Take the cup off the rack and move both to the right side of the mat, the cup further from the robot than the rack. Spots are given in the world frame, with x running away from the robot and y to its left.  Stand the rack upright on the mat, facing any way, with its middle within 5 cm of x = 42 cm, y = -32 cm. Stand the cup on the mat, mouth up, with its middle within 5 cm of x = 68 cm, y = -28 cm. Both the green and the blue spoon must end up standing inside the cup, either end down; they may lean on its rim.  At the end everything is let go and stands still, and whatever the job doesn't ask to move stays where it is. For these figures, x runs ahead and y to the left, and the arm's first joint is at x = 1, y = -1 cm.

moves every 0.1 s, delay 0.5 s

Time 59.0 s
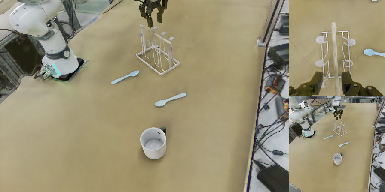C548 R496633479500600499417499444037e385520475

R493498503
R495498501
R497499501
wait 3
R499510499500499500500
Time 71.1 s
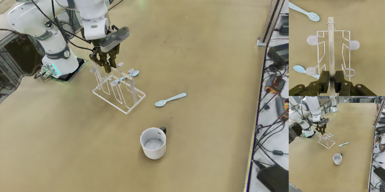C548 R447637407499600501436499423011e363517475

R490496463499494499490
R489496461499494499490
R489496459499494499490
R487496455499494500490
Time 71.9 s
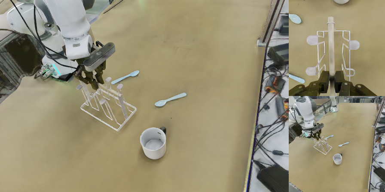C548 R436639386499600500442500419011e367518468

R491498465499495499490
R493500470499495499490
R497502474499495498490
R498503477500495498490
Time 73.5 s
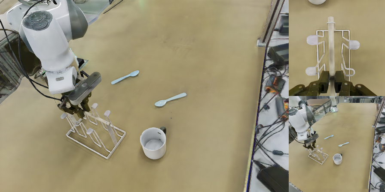C548 R425647362497600498449497414011e376521455

R505505499501499497490
R505505499501499497490
R504505500501499497490
R503505501
R502505502
R502505503
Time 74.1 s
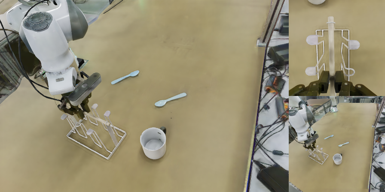C548 R426647362497600498449497414011e376521455

R502505503
R502505503501500500518
R502505503501500500518
R502505503501500500518
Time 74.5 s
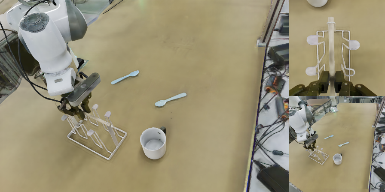C548 R426647361499600498449498414011e376521454

R502503503501500500512
R502499503
R502495503
R501495503
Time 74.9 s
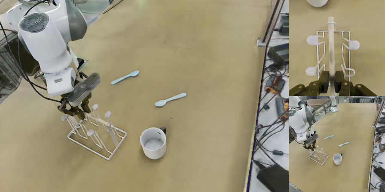C548 R426648361499600498449498414017e376521454

R501495503
R501495502
R501495502
R501495502
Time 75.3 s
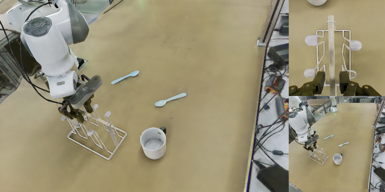C548 R426650361499600499450498414029e377521453

R501495502
R501483504
R501472505501499499500
R504463517501496500511
R505457529501493501511
R507463543501489502511
R506473551500487504500
R504483555499486505500
R497491543499489505500
R495495542498489505500
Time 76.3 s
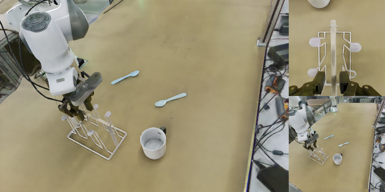C548 R429644363499600500452499412038e375520456

R494497542498489505500
R496498547498487506500
R496497540498489505500
R496498541498488505500
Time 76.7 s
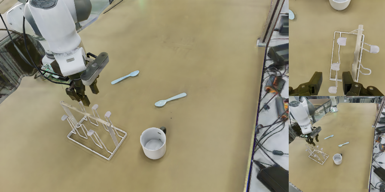C548 R435639376499600501463501407040e371519462

R496499542497488505500
R497501546497486505500
R495500538497489505500
R496501538497488505500
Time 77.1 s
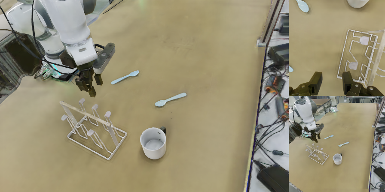C548 R438640387496600501472500404040e369518467

R496503538496488505500
R498506542496487505500
R496504534496489504500
R497506533496489503500
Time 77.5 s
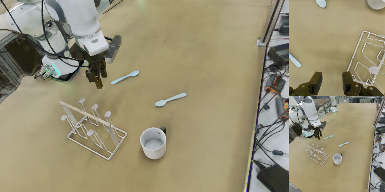C548 R441642399493600502484500401040e367517470

R498508533496488503500
R499511537496487503500
R498508530495489503500
R499511529495488503500
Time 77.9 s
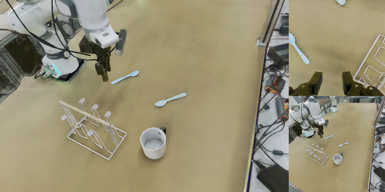C548 R443646411489599501495501400040e366517472

R499515529495488503500
R501520532496487503500
R500517524496490503500
R500523523496489504500
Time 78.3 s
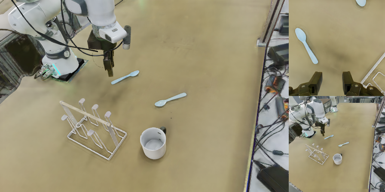C548 R445650422487599500506501400040e367517474

R501526520496489504500
R502528520496489504500
R502527519496490504500
R501524514496492503500
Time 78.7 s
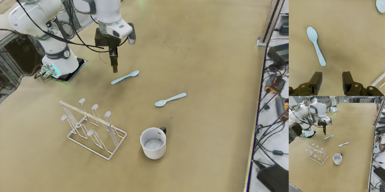C548 R447655433486599498518501402040e368517474

R500520510496493502500
R499516506496495502500
R498512504496496502500
R498510503496496502500
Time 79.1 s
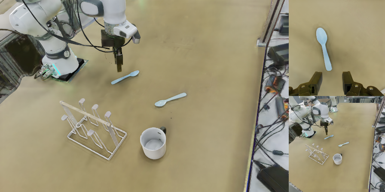C548 R449662440483599497528501404040e373518473

R498508502496497501500
R499508502496497501500
R499508502496497501500
R499507502496497501500
